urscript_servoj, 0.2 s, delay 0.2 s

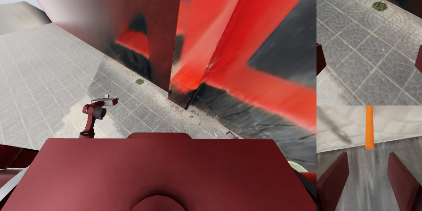R joints 100 -87 -14 -45 35 11 126, 323 -796 105, 39 -58 -71, 84 55 0, 38. L joints -86 -88 108 -125 14 75 -17, 566 423 449, 74 2 -67, 2 -100 0, 92. Torso joints 195. Base. Camera 96 -1 1086, 53 1 -84, 1 -100 -1
servoj([1.7524, -1.5171, -0.2499, -0.7877, 0.6113, 0.1900, 2.1945]) # right
rq_move(149) # right
servoj([-1.5015, -1.5327, 1.8783, -2.1806, 0.2443, 1.3018, -0.3046]) # left
rq_move(1) # left
set_torso([0.195])
set_base([0.000, 0.000, 0.0000])

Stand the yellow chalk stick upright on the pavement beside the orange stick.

servoj([1.7715, -1.5708, -0.1794, -0.8913, 0.5350, 0.2544, 2.1990]) # right
rq_move(152) # right
set_base([0.000, 0.000, 0.0004])
